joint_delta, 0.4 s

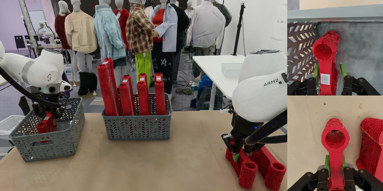R joints 23 -16 -12 -151 -5 133 18, 399 -328 64, 0 0 -100, -2 -100 0, 18. L joints -13 24 13 -98 14 118 -18, 644 455 66, -5 30 -95, 15 -94 -31, 40. Camera -40 -44 507, 90 5 -42, 3 -100 -5

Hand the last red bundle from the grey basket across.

R500506499495501513499482 L500500500500500500500460
